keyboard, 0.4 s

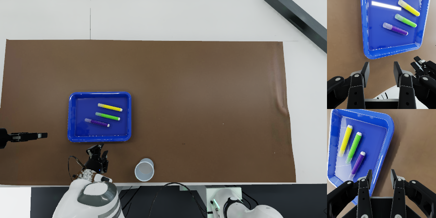R -270 773 -115, 1 87 50, 32 47 -82, 42. L -503 689 -44, 56 83 3, 83 -56 3, 44. Camera 870, 2 99 10, 100 -3 0

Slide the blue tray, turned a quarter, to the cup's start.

R> a14 f4 w2 i2 e6 j4 x1
